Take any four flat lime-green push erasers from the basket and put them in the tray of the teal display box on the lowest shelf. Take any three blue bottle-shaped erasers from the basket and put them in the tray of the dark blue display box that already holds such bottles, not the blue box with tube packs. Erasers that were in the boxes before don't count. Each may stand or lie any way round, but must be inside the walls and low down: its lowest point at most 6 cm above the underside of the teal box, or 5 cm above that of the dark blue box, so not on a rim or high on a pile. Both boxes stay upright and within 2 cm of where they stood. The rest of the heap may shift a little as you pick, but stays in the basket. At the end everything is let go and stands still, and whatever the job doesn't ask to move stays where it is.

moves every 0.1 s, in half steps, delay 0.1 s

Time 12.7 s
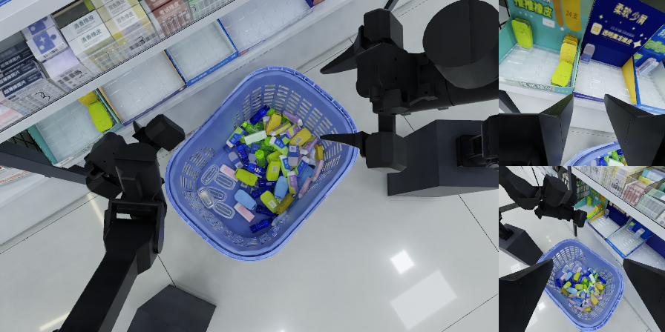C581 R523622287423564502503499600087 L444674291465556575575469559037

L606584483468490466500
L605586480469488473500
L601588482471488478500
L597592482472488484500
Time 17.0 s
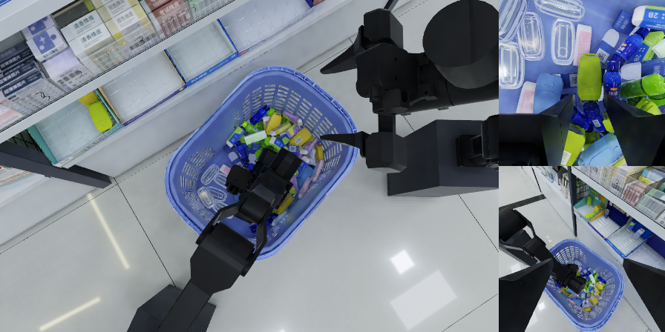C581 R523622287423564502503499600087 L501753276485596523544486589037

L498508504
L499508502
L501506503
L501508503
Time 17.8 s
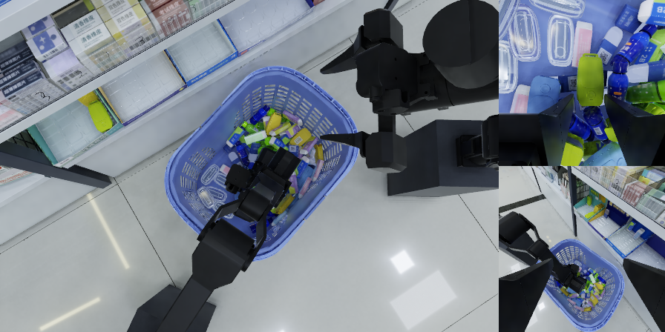C581 R523622287423564502503499600087 L500757277485596523544486589037

L498508504
hold
hold
hold
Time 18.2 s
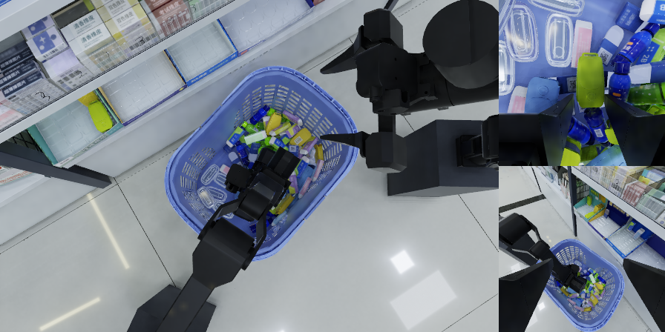C581 R523622287423564502503499600087 L500757278485596523544486589037

hold
L500502500501500498495
L500502500501500498495
L500502500500500500492
L502500501500500500492
L501502498500500500495
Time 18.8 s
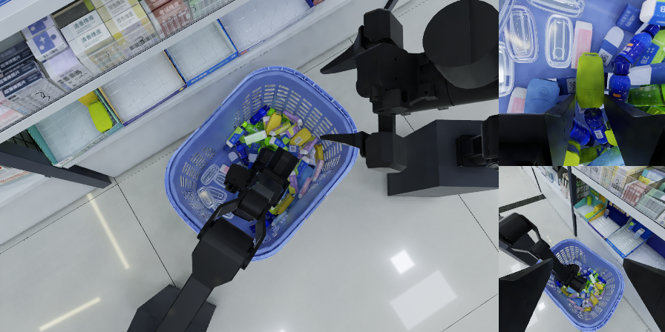C581 R523622287423564502503499600087 L500758278485596523544485589032

L501502498500500500492
L500500500500500500495
L500500500500500500495
L502500501501500498506
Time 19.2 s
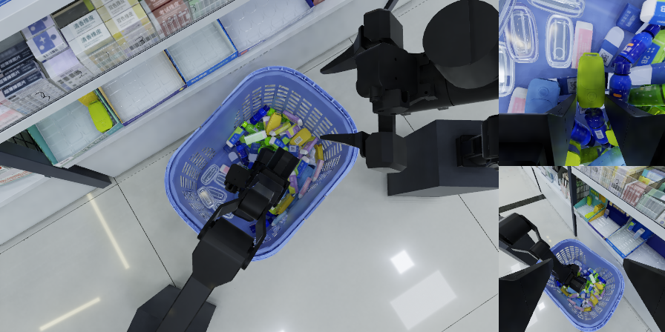C581 R523622287423564502503499600087 L500758278485596523544486589031

hold
hold
hold
L503488499
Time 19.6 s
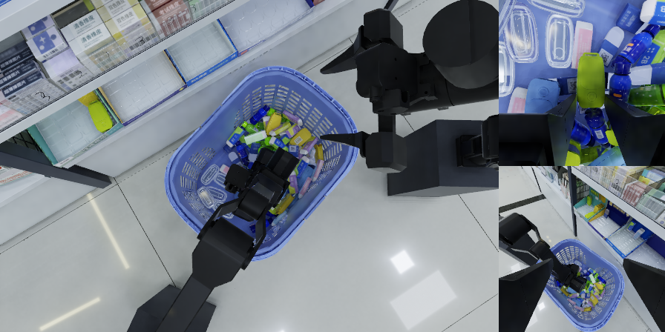C581 R523622287423564502503499600087 L500758278485596523544485589031

L502476496499500502500
L503454495
L504438493
L505434491
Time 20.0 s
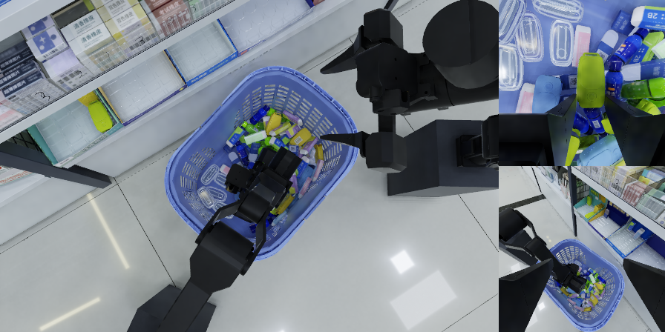C581 R523622287423564502503499600087 L501752277485596523544486589031

L505438491
L503452495
L502466496
L499484497
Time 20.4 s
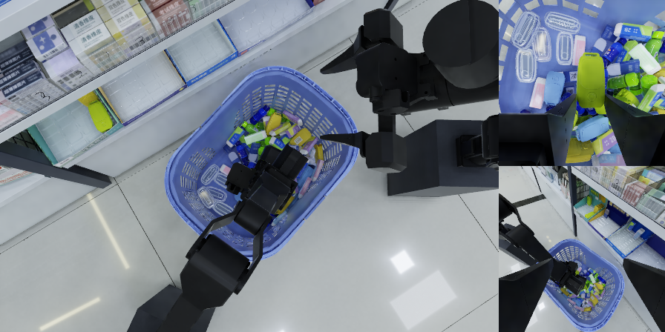C581 R523622287423564502503499600087 L502741276485596523544486589031

L498494499
hold
hold
hold
R500502500500500500460 L494482504499502502500
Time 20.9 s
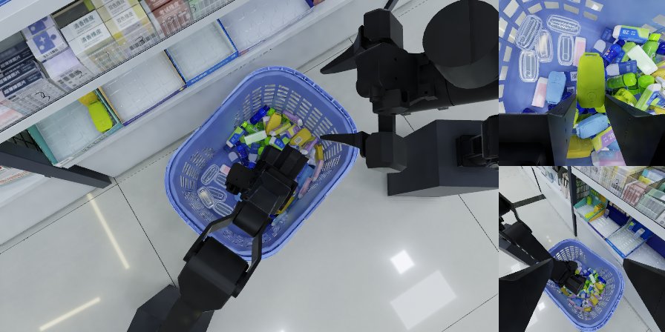C581 R523622287423564502503499600087 L502739275485596523544486589031

R498506499501500498460 L487468504500506504500
R496512500499502497468 L474442507499510506500
R494518499500502496490 L466422509501514507500
R491526500501504494509 L454398510502516510500
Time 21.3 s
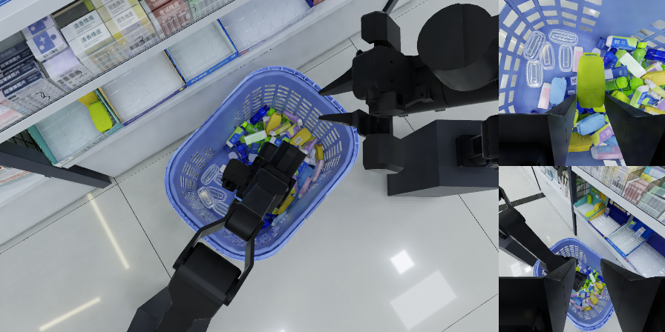C581 R522623287424565503503499600037 L498731277483596523548487587031

R489532499500504491500 L444390507502518514500
R486544497501506489500 L439386509506520514500
R484552496500508487500 L435388509508518515500
R481566497502510483500 L422400512510518516500
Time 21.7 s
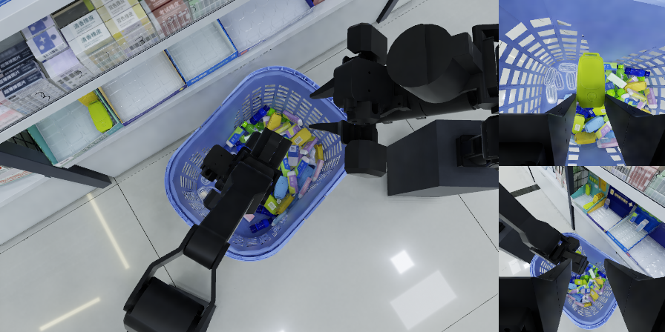C581 R520631287429570506506498600040 L488709279479594528560490579031

R479574498502510483500 L414408514511518517500
R475588496501512480500 L399424518516516517500
R473598495503514477500 L391434523518514518500
R471614494504516475500 L382448524519514519500
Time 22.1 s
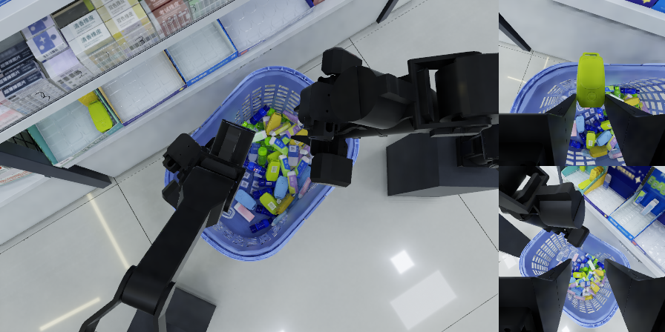C581 R516646286439579512513496599040 L470692282473588539570490571031

R471622492505516473500 L382450524520514522500
R471630492503518472500 L384454519524512524500
R471628492504518475500 L386454516525510526500
R472628493503518477500 L383456514527506530500
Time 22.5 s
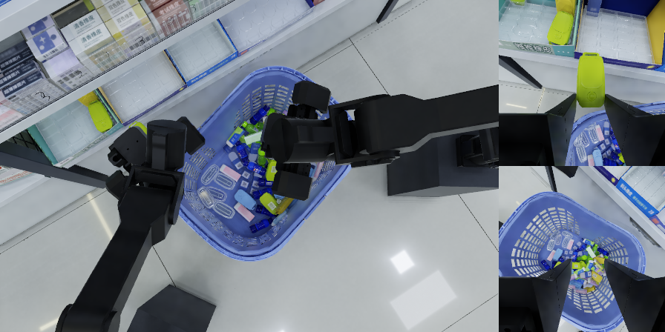C581 R510671284457588520523489597040 L446682287465576554577491563031

R474628493505518478500 L380456515529504535500
R477630493505516478500 L382470516526502536500
R478628491506516480500 L387480518523498534500
R481630493505516482500 L396508509509490522500
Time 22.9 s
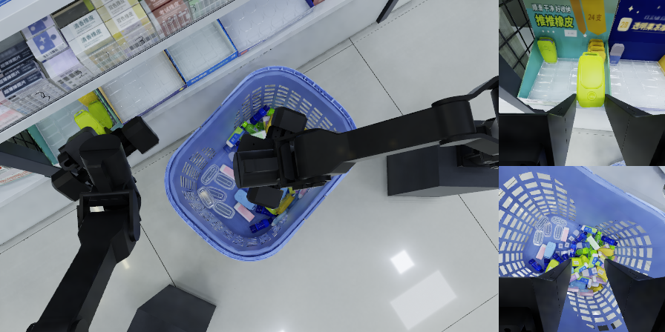C581 R506698283474593527532482593040 L423675291452555568580497559031

R483630494505516482500 L402530499495484509500
R486630493504516484500 L440536494488488494500
R486630493503514486500 L476532490484492483500
R490614493504512488500 L499520493488496485500
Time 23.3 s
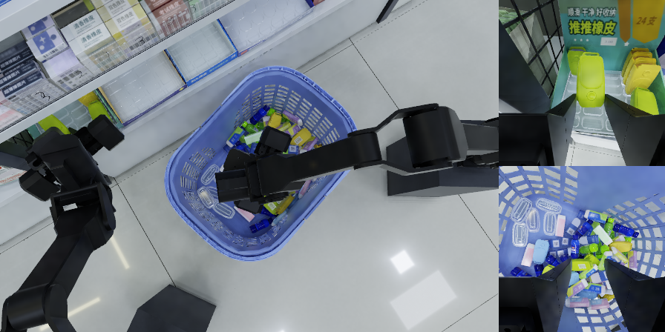C581 R503724282489594532539475588040 L407680290444555562575502566031

R493598496503510490500 L501512494492498489500
R495566497503508495500 L501504498
R496546498502506496500
R496520498
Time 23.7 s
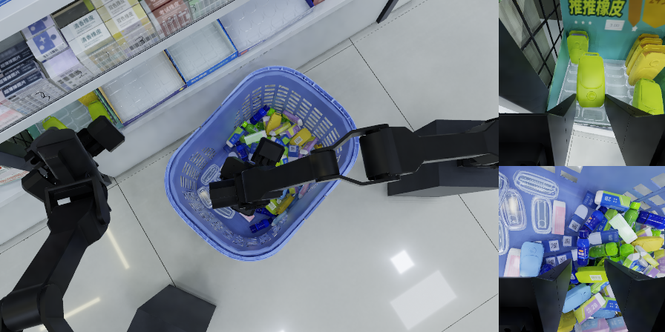C581 R502742281497594534543470585040 L408682289448562558575500566031

R498506499
hold
hold
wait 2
R498512504499500502490 L500500500502500501514
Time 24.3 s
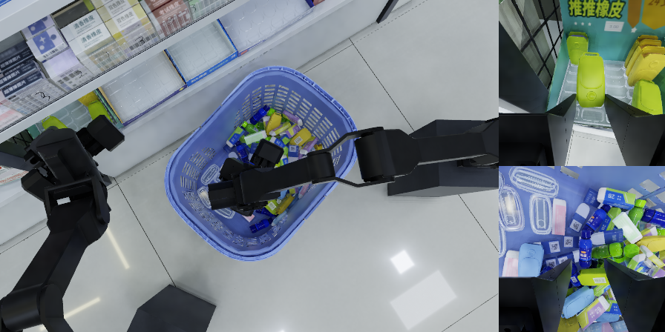C581 R502743281498594535544470585040 L408682289448562558575500566031

R501524507499502502490 L500502500500500500509
R502534510
R501538512 L501502498500500500495
R500536509
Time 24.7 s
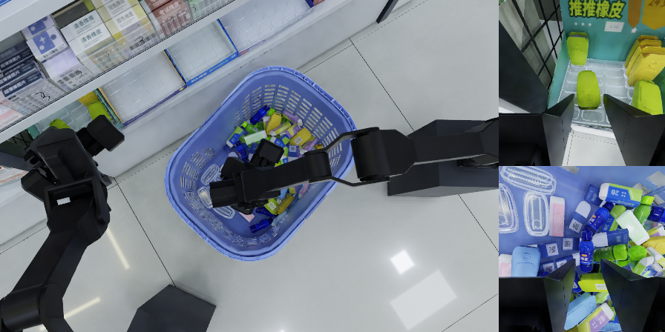C581 R502748282497594534545470584029 L407682289448562559575500567037

R497530510
R498524508
R501522507
R501518507
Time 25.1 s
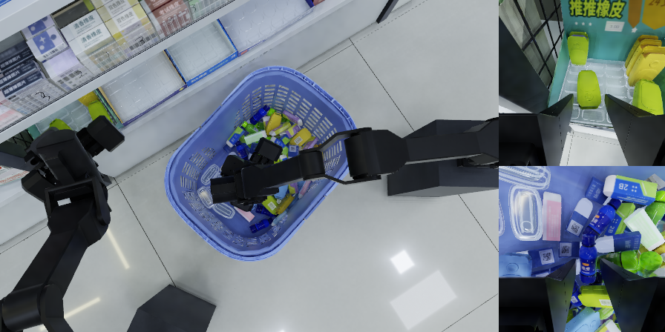C581 R502754284497594534545470584029 L407682289448562559575500567039

R502516505
R498512504
R499512502
R501508503
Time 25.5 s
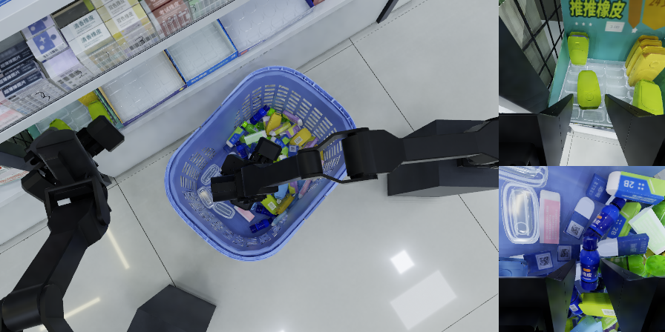C581 R502756285497594534545471584029 L407682289448562559575500567039

R504506502
R505504503
R504504500
R506504501
R505504503
R506506501
R504504500
R504504500
R504504500
R504504502
R504502502
R504502502500502500495 L501494503504502505500
R504504500501502498495 L504488506509504509500
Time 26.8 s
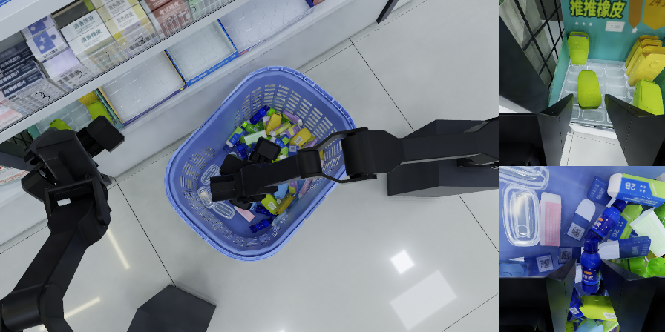C581 R501756285496594534545471584028 L407682289447561559574500567039

R504504500501500498492 L515474497509514514500
R502502501500500500492 L524458488509524518500
R502502501500500500492 L563456469495534506500
R504502502500500500492 L602462456478540491500
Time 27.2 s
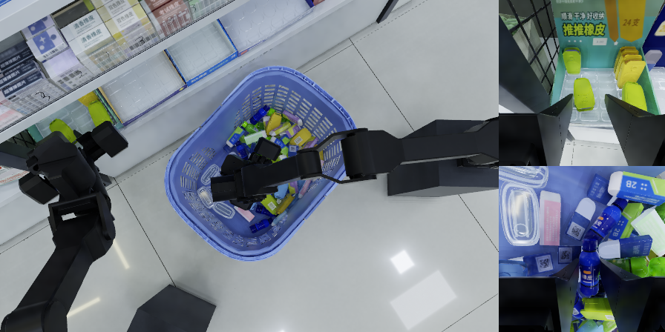C581 R501757285496594535546471584021 L411675288450553568582503558039

R499486497500500500495 L606476451476536485500
R498474495500498500495 L591488455484528487500
R497454492500500500506 L564492468491520491500
R499436488 L547496475492514494500
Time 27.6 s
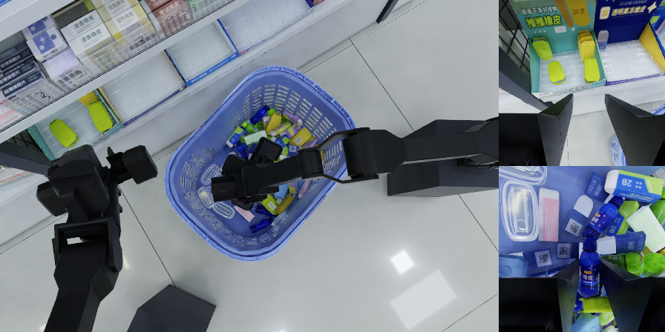C581 R502754285498594534545470584021 L430671280470565570593502537039

R497432487 L522500489497506496500
R499436488 L507502495
R500450491
R497462492
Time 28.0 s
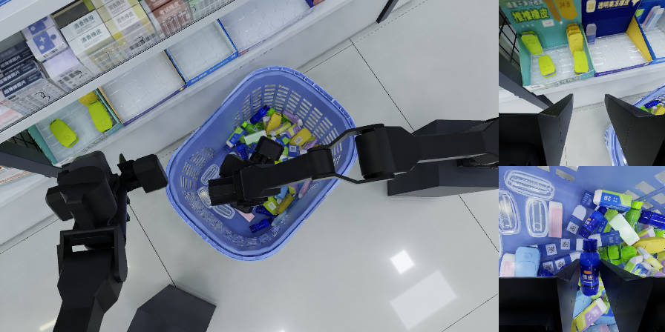C581 R502742282497594534545470584021 L434670277475567570594501533039

R497482496
R496492498
hold
R498496499
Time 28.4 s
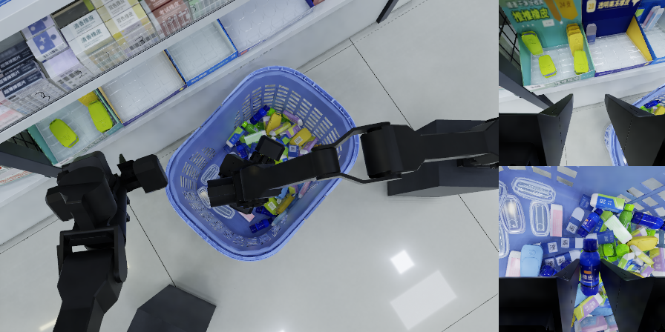C581 R502739282497594534545470584021 L434671277475567570594501533039

R496496498
hold
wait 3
R497484510501500507500 L510504503495508504512
R495470522503500513500 L520510506492518507512
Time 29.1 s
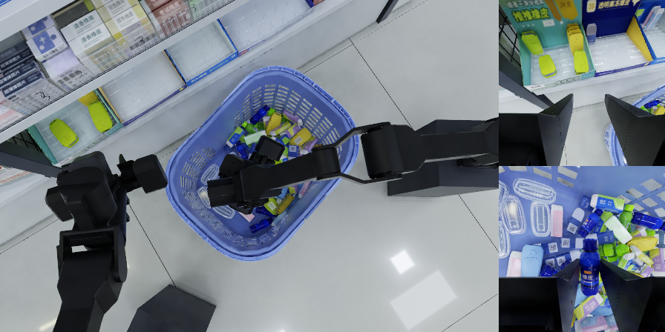C581 R502738282497594535545471584021 L434671277475567569594501533041

R491446540504502522500 L536520509485532512506
R491430552505502530500 L548526511480542517500
R490412567506502537500 L559530512476554521500
R492400572507500544500 L563536512473560522500
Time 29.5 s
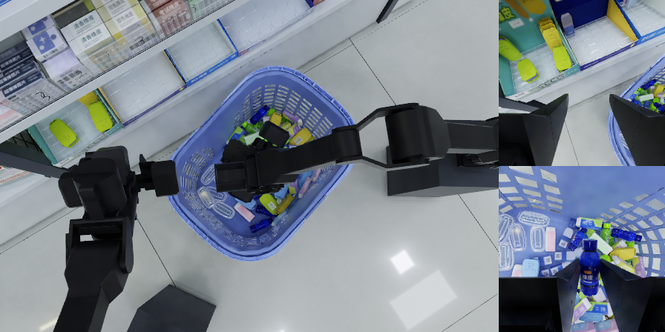C581 R500727290481591537551477583021 L442674279485573566599512509050

R495392576507500547500 L568538512473564522500
R498392578509502548500 L567540510475566523500
R501398577512502547500 L565542509477566522500
R502400575514502548500 L566544507478566520500
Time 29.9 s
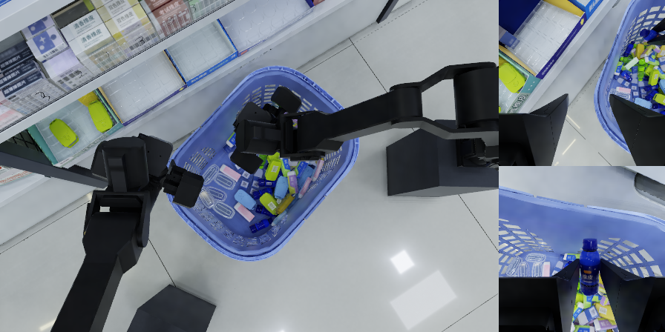C581 R499706305454578542557490581021 L455682281501584555590524462050

R507400578516504547500 L565548504479566519500
R507396582521506547500 L564550502480568517500
R508400585524508546500 L564556499481570515500
R509402588525510547500 L564560497484570514500
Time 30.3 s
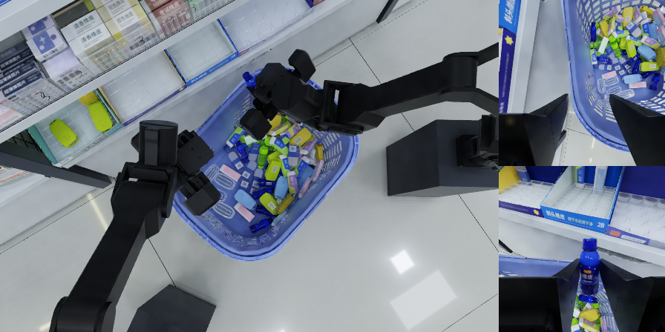C581 R499686321434553552562499579021 L468692281513591538559524423050

R506414593525510544500 L564566493486570511500
R501428598525510540500 L564568490486572509500
R480478595514508521500 L562574485490572506500
R463520593504508506500 L564578481491572504500
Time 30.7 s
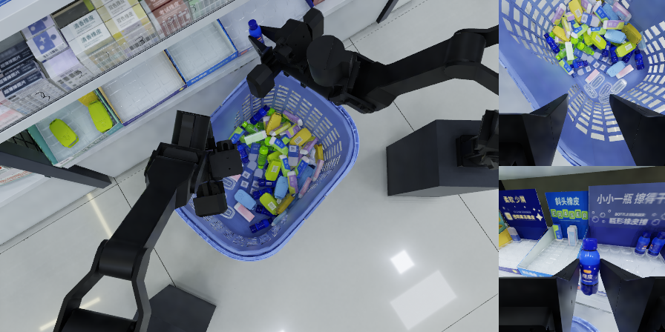C581 R499670341427523564567505574021 L481705279522596520513517402050

R464540553491506486500 L562584476493570501500
R472542515482504473500 L561582477496570500500
R482528495479502471500 L559588472497570496500
R488518496482502475500 L559592468500572496500
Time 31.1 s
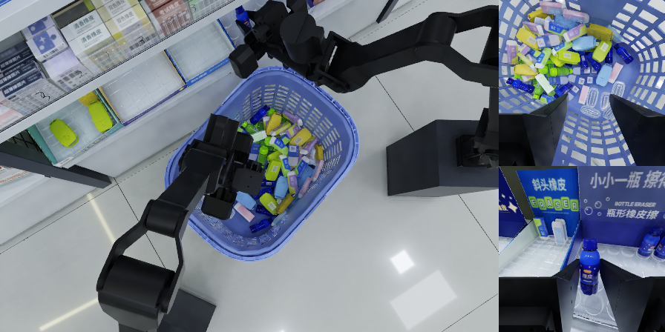C581 R493678349432536565570502572021 L493721274527596503465513407050

R494506499485502481500 L553584467501564494500
R496504498489502483500 L545574469501556494500
R498502499492502489500 L532554478501538494500
R498500499495502493500 L522538484502526496500
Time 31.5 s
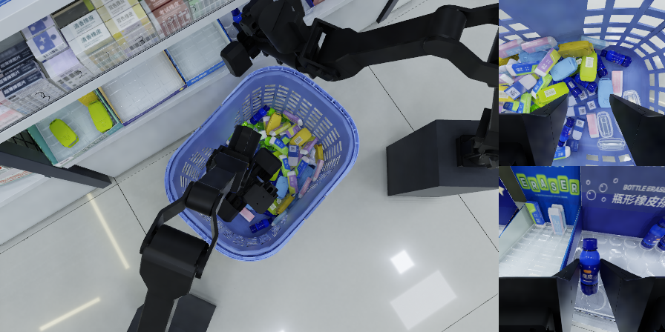C581 R492679349439551561571500570021 L502737268531595490431515429050

L511518492501514498500
L503506499
hold
hold
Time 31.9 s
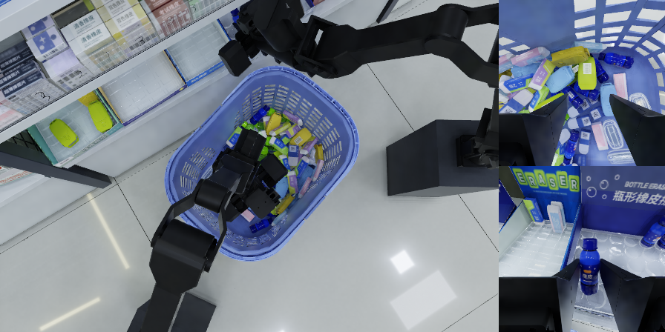C581 R492679349441553561572499570021 L504740267531594488425516436050

hold
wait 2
R500502500500500500514 L504512497505498498495
R499500502500500500509 L509522496511498497495
L513532493513498497493
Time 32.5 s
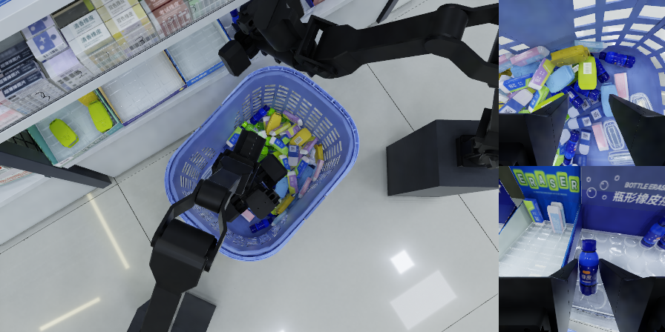C581 R492679349441553561572500570030 L505741266532594490425519436045

R502500501500500500495 L512536495510498498500
R500500500500500500505 L511534497505498498500
L511530497
L509524500
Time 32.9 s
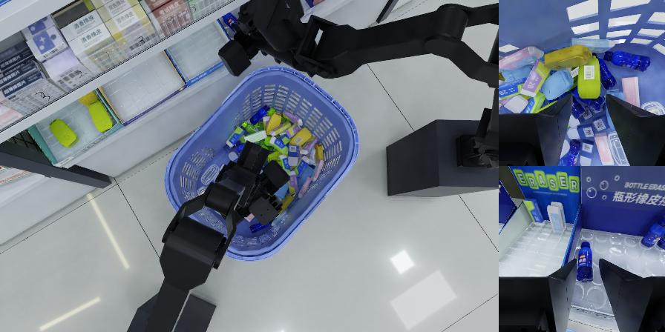C581 R492679349441553561572499570028 L507748265533594496426523437041

L506520501
L508516502
L506514501
L504512500
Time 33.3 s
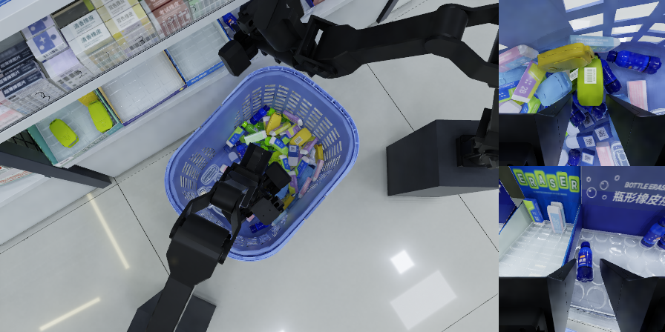C581 R492679349441553561572499570028 L509752265534594496426523436041

L504510500
L504506502
hold
hold
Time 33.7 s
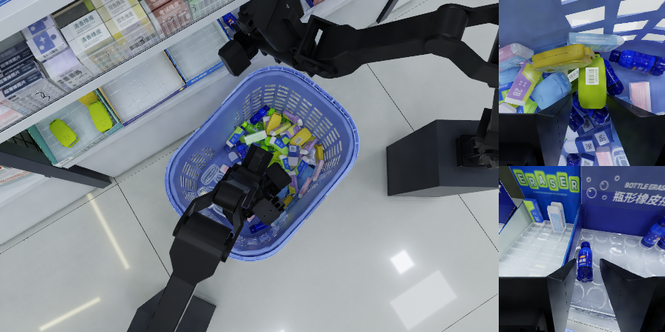C581 R492679349441553561572499570028 L509754265533594496426523436041

hold
R503502499502502505500 L502498501501498498495
R507502499506504510500 L500498500503500499495
R509496496508506520500 L500500500502500501492
R509492491509506530500 L498500499499500502492
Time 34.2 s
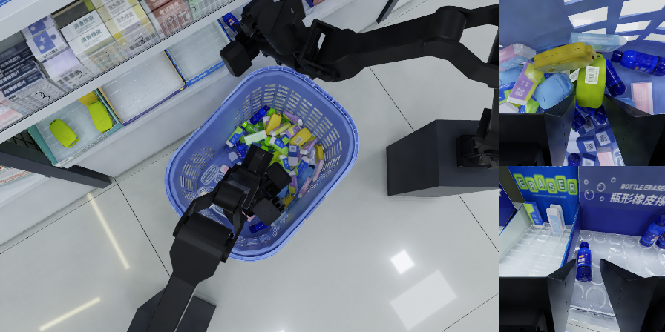C581 R493679349440548563573501568028 L509754265534594497427524436034

R492480467495506531500 L500500500500500500495
R478472442481504528500 L500500500500500500492
R526468441476498499500 L496502503500500500495
R586472455478494468500 L494500508500500500495
